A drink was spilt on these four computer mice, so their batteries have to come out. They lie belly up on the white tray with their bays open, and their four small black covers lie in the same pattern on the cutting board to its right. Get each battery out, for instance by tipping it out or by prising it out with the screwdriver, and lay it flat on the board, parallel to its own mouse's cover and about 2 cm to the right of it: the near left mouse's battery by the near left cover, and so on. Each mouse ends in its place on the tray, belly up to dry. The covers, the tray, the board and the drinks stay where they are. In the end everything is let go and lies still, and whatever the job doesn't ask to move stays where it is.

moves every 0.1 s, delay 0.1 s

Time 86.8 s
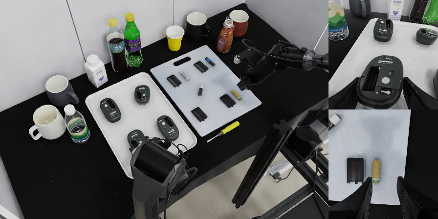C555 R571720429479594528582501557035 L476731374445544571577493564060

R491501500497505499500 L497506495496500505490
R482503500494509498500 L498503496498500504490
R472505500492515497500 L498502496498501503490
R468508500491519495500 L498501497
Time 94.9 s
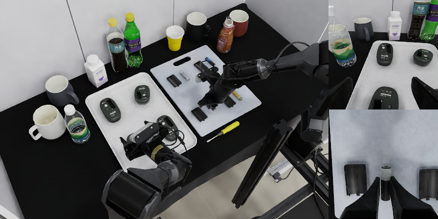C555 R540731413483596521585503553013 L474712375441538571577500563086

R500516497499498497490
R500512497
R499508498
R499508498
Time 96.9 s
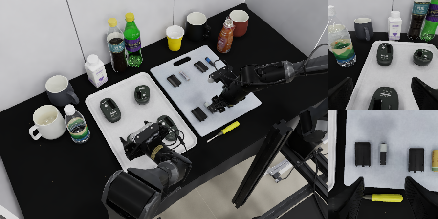C555 R547717404479594527583502556059 L474712375441538571577500563086

hold
hold
hold
hold
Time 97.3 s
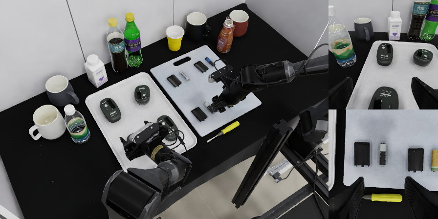C555 R547717404479594528583502556059 L474712375441538571577500563086

hold
hold
hold
hold
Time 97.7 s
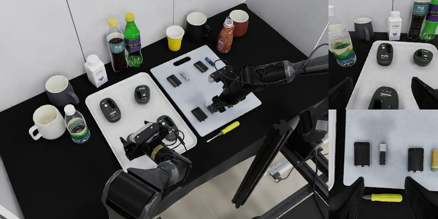C555 R547717404479594528583502556059 L474712375441538571577500563086

hold
hold
hold
hold
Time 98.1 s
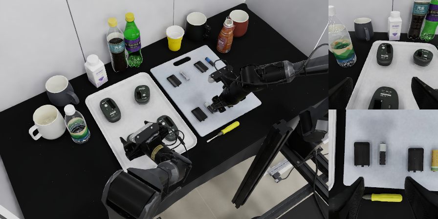C555 R547717404479594528583502556059 L474712375441538571577500563086

done
